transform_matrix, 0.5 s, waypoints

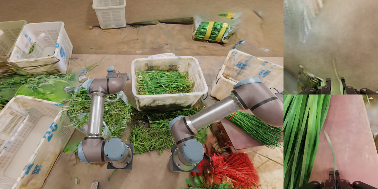R 364 -874 337, 0 0 -100, 100 -5 0, 4. L 707 326 76, -35 -28 -89, 63 -78 0, 19. Camera -174 49 1438, 54 3 -84, 3 -100 -1
right matrix: 0.050 0.999 -0.002 0.364 0.999 -0.050 -0.001 -0.874 -0.001 -0.002 -1.000 0.337; gripper: 0.004
left matrix: 0.695 0.629 -0.350 0.707 0.563 -0.778 -0.280 0.326 -0.448 -0.002 -0.894 0.076; gripper: 0.019

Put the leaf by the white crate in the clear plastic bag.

right matrix: 0.051 0.999 -0.002 0.364 0.999 -0.051 -0.001 -0.874 -0.001 -0.002 -1.000 0.337; gripper: 0.003
left matrix: 0.695 0.627 -0.353 0.680 0.560 -0.779 -0.281 0.297 -0.451 -0.002 -0.893 0.019; gripper: 0.020
